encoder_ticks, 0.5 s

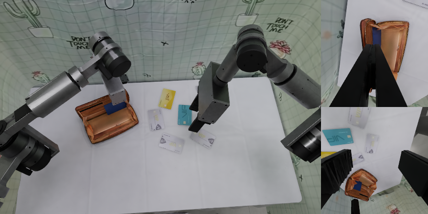R joints -23 80 -120 85 66 -106 -8, 420 -103 192, -23 28 -93, -94 16 29, 69. L joints -5 87 -37 -41 -58 99 13, 543 157 138, 7 9 -99, -92 -38 -10, 0. Camera 190 14 832, 39 -2 -92, -5 -100 0
1785,2957,679,3011,2803,845,1961,69,1993,3040,1632,1577,1391,3169,2198,0

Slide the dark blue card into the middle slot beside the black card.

1785,2957,679,3011,2803,845,1961,70,2005,3053,1629,1639,1375,3137,2229,0
